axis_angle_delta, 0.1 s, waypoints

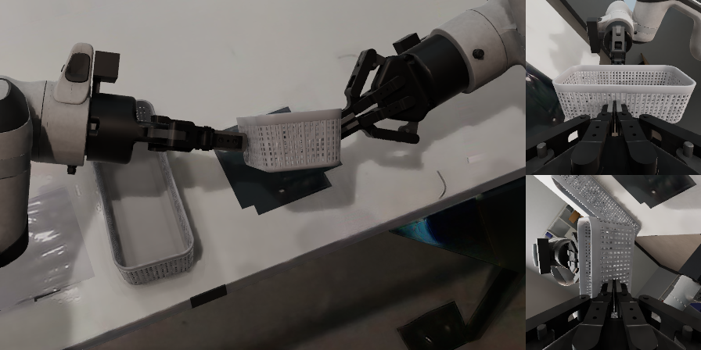R 630 -200 142, -22 96 -15, -74 -27 -61, 1. L 641 -69 150, -24 -94 -24, -62 -4 79, 1. Camera 144 43 859, 52 -16 -84, -29 -96 0

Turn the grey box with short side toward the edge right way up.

right position: 0.5 1.4 -1.7; rotation: -0.28 -0.89 0.35 21.8; gripper: 0.0
left position: -0.7 0.0 -1.8; rotation: 0.45 -0.80 -0.38 24.3; gripper: 0.0
